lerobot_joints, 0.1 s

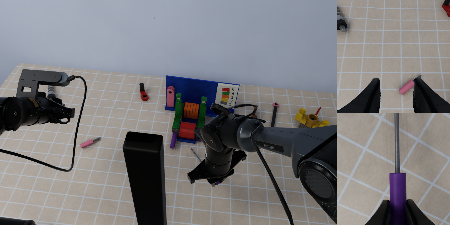R joints 43 99 -55 -7 48 16, 233 -104 66, 9 -5 -99, 53 -84 9, 14. L joints 4 57 -36 -5 27 4, 287 298 206, 72 2 -69, 2 -100 0, 27. Camera -191 -49 766, 67 10 -74, 15 -99 0
{"right_j1.pos": 43.1, "right_j2.pos": 99.2, "right_j3.pos": -55.3, "right_j4.pos": -7.0, "right_j5.pos": 48.2, "right_j6.pos": 15.6, "right_grip.pos": 14, "left_j1.pos": 4.0, "left_j2.pos": 57.1, "left_j3.pos": -36.1, "left_j4.pos": -5.4, "left_j5.pos": 27.4, "left_j6.pos": 4.1, "left_grip.pos": 27}

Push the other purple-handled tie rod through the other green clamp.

{"right_j1.pos": 51.5, "right_j2.pos": 99.0, "right_j3.pos": -54.0, "right_j4.pos": -16.9, "right_j5.pos": 44.6, "right_j6.pos": 49.7, "right_grip.pos": 0, "left_j1.pos": 4.0, "left_j2.pos": 57.1, "left_j3.pos": -36.1, "left_j4.pos": -5.4, "left_j5.pos": 27.4, "left_j6.pos": 4.1, "left_grip.pos": 28}
